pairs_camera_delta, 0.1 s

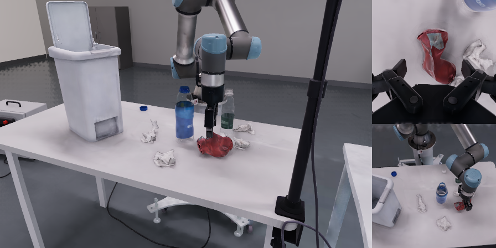R 86 25 941, 0 92 40, 21 -39 89, 88. Camera 484, 0 -92 -40

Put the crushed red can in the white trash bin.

position x=-1 y=+5 z=+2 rotation rx=+0.0 ry=-0.1 rz=+0.1
